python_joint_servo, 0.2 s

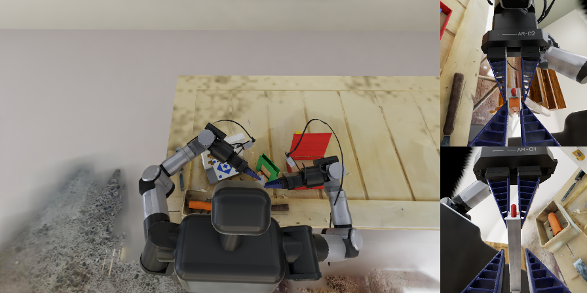R joints -16 -50 -8 -97 -133 96 -110, 273 -155 268, -10 99 -11, 59 -3 -81, 29. L joints -71 34 -45 -77 132 73 105, 300 -128 286, -45 -85 -28, -59 4 81, 15. Camera -134 11 1269, 51 3 -86, 2 -100 -2
right.servo_j([-0.283, -0.869, -0.142, -1.692, -2.321, 1.673, -1.924])
right.gripper.move(0.029)
left.servo_j([-1.238, 0.590, -0.786, -1.351, 2.306, 1.277, 1.832])
left.gripper.move(0.015)

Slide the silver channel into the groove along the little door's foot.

right.servo_j([-0.265, -0.918, -0.193, -1.649, -2.341, 1.731, -1.952])
right.gripper.move(0.031)
left.gripper.move(0.000)
